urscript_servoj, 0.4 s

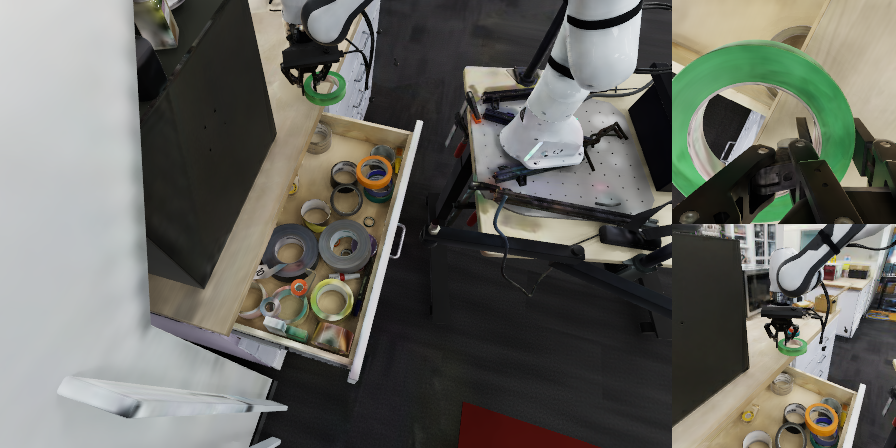R joints -7 27 -1 -109 3 135 66, 619 -77 55, -2 3 -100, 97 24 -1, 26. Camera 479 715 798, 4 -45 -89, -100 -8 0
servoj([-0.1200, 0.4651, -0.0134, -1.9103, 0.0490, 2.3634, 1.1514])
rq_move(176)

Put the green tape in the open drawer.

servoj([-0.0781, 0.3230, 0.0332, -2.1443, -0.0258, 2.4753, 1.0323])
rq_move(255)
